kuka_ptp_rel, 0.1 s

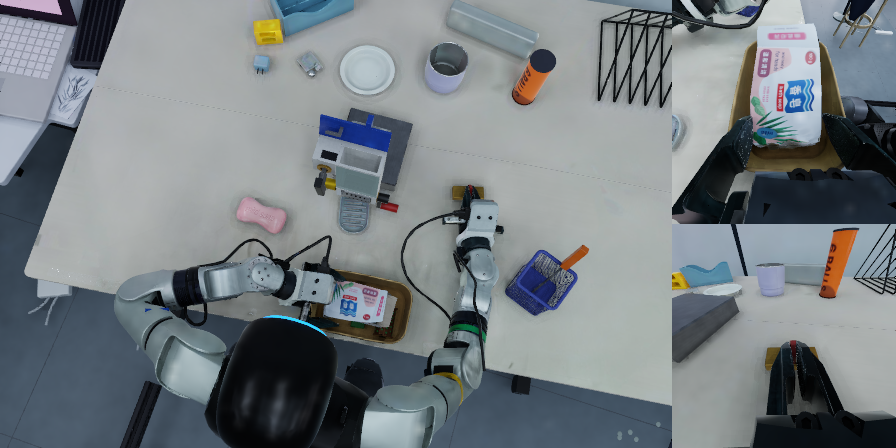R joints -37 -30 17 46 37 -6 15, 440 -197 29, 95 24 -21, 24 -97 -3, 5. L joints -30 53 -48 -36 -33 36 -27, 173 -16 41, 5 -80 -59, -100 -6 0, 70. Camera -1 -63 1130, 27 8 -96, 26 -96 0

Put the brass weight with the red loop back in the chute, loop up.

R: PTP_REL {A1 0.16, A2 -0.65, A3 0.03, A4 -2.06, A5 0.58, A6 1.37, A7 -0.71}
R: GRIP(0.0)
L: PTP_REL {A1 0.05, A2 3.78, A3 3.24, A4 -0.90, A5 -2.61, A6 -0.94, A7 -2.43}
L: GRIP(70.7)
